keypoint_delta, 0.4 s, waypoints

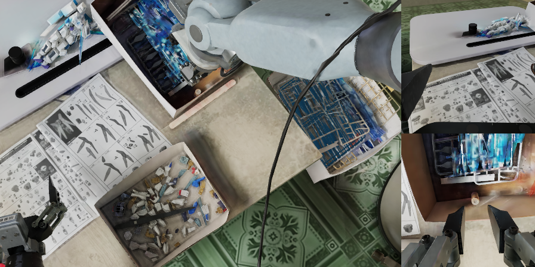R -6 901 433, -11 98 15, 79 -1 62, 27. L -323 860 208, -24 26 94, 97 -2 25, 101. Camera 1245, 0 94 33, 100 0 0

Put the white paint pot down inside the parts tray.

R493575510503502487509502493
